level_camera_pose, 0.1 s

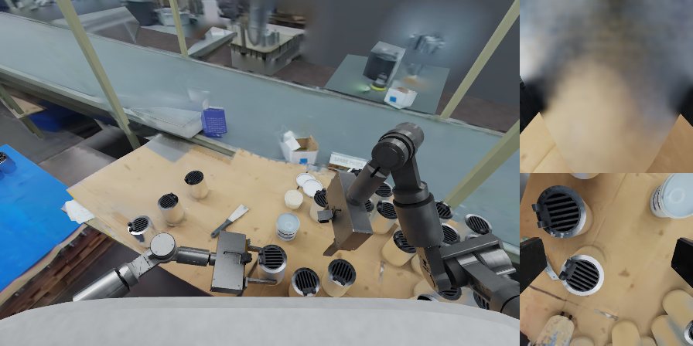R 180 623 325, -17 99 1, 2 0 100, 94. L 35 750 286, 96 26 -3, -3 0 -100, 83. Base. Head 0 48. Camera 875, 0 75 66, 100 0 0
R545656331483599501502500600094 L509687321596526497497500400083 B500500500 E500500

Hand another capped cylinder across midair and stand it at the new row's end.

R549656330483599500502501600094 L507698320596527497497500400070 E500499
